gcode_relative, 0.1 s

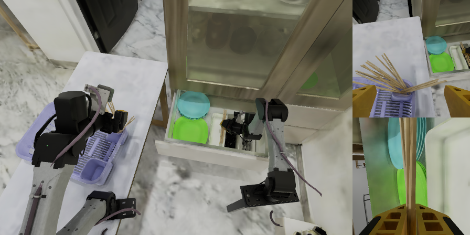R 434 -253 -250, 54 68 -50, -19 -48 -86, 6. L 273 240 287, 74 -24 -63, -37 -93 -8, 81. Camera -87 43 860, 47 -2 -88, -9 -100 -2

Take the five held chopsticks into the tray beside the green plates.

T1 G91 G1 X0.1 Y1.0 Z-10.3 A-3.9 B1.4 C0.0 S0.0
T2 G91 G1 X2.1 Y-11.3 Z-3.5 A0.7 B-2.7 C-3.3 S75.3
